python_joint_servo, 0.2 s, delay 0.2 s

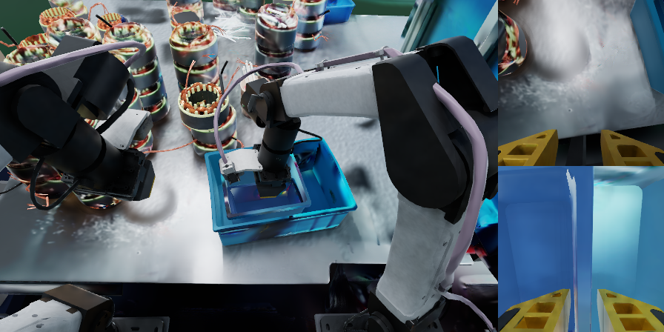R joints 29 107 71 -53 -9 -70, 284 -46 47, -5 15 -99, 99 16 -2, 17. L joints -20 57 59 -73 -3 -8, 189 173 193, 33 -6 -94, -19 -98 -1, 29. Camera -81 -1 569, 63 -2 -77, -2 -100 1
right.servo_j([0.501, 1.864, 1.239, -0.917, -0.151, -1.228])
right.gripper.move(0.017)
left.servo_j([-0.342, 0.992, 1.032, -1.276, -0.050, -0.138])
left.gripper.move(0.029)

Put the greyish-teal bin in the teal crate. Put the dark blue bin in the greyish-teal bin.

right.servo_j([0.500, 1.796, 1.381, -1.111, -0.152, -1.228])
right.gripper.move(0.019)
